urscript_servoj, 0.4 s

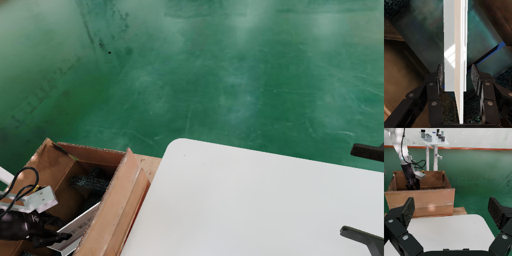R joints 60 -36 -14 74 -44 -87 0, 370 -45 465, 17 98 -14, 98 -16 8, 97. L joints -112 14 141 -49 29 51 -1, 274 547 66, 23 -16 -96, -57 -82 0, 41. Camera 215 58 724, 59 27 -76, 29 -95 -11
servoj([1.0438, -0.6289, -0.2435, 1.2843, -0.7634, -1.5172, 0.0020]) # right
rq_move(0) # right
servoj([-1.9524, 0.2437, 2.4602, -0.8477, 0.4996, 0.8855, -0.0099]) # left
rq_move(149) # left

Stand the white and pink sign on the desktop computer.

servoj([-2.1014, 0.2099, 2.5000, -0.8973, 0.6244, 0.9276, -0.0965]) # left
rq_move(145) # left
